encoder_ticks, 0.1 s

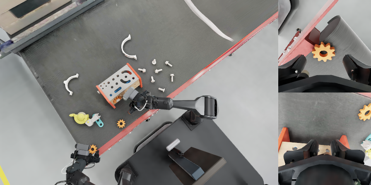R joints 45 95 -75 -9 53 35, 305 -33 128, 37 17 -91, -23 97 9, 24. L joints 39 86 -46 -24 55 96, 246 362 43, 22 -24 -95, 75 66 1, 71. Camera 165 47 1021, 18 -15 -97, -64 -77 1
2561,3125,1193,1941,2656,2449,24,2489,3025,1521,1778,2670,3146,71

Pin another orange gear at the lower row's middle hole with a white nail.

2508,3074,1258,1991,2648,2310,26,2489,3025,1521,1778,2670,3146,72
